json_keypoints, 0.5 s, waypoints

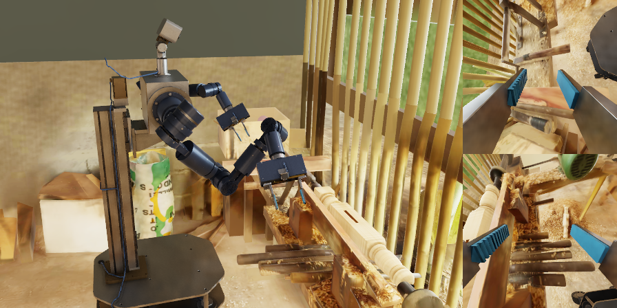R 397 -609 267, -2 -75 -66, -97 18 -17, 88. L 502 236 228, 32 -59 -74, -85 16 -50, 43. Base. Head 0 30. Camera -143 -1806 914, 26 90 -34, 96 -27 0
{"right": {"points": [399.7, -518.5, 345.8, 449.6, -618.1, 276.0, 345.3, -599.3, 257.4]}, "left": {"points": [463.5, 307.0, 316.4, 475.6, 240.8, 212.2, 529.0, 231.1, 243.4]}, "base": [0.0, 0.0, 0.000], "head": [0.000, 0.524]}

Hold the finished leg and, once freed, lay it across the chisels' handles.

{"right": {"points": [399.7, -518.4, 345.8, 448.9, -617.9, 275.9, 345.9, -599.2, 257.6]}, "left": {"points": [463.4, 306.8, 316.5, 475.9, 240.7, 212.4, 528.8, 231.2, 243.3]}, "base": [24.5, -5.3, 0.016]}
